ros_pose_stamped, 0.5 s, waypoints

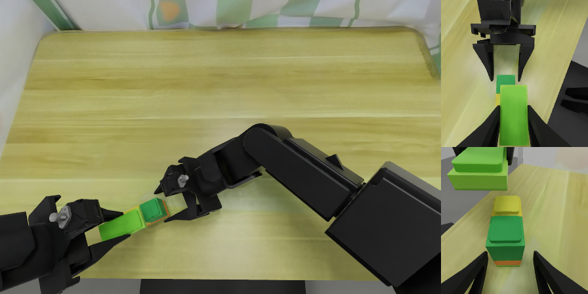R 324 114 33, -40 81 -42, 90 44 0, 53. L 283 159 120, 25 -52 -82, -89 -45 1, 30. Camera 290 3 473, 32 2 -95, 3 -100 -1
right_pose: {position: {x: 0.3244, y: 0.1135, z: 0.0332}, orientation: {x: -0.447, y: -0.716, z: -0.283, w: 0.456}}
right_gripper: {position: 0.0531}
left_pose: {position: {x: 0.2832, y: 0.1586, z: 0.1205}, orientation: {x: 0.814, y: -0.496, z: 0.256, w: 0.164}}
left_gripper: {position: 0.0305}

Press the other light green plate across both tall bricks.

right_pose: {position: {x: 0.3186, y: 0.1233, z: 0.0266}, orientation: {x: -0.445, y: -0.720, z: -0.282, w: 0.452}}
right_gripper: {position: 0.0543}
left_pose: {position: {x: 0.2896, y: 0.1572, z: 0.1175}, orientation: {x: 0.813, y: -0.496, z: 0.260, w: 0.161}}
left_gripper: {position: 0.0176}
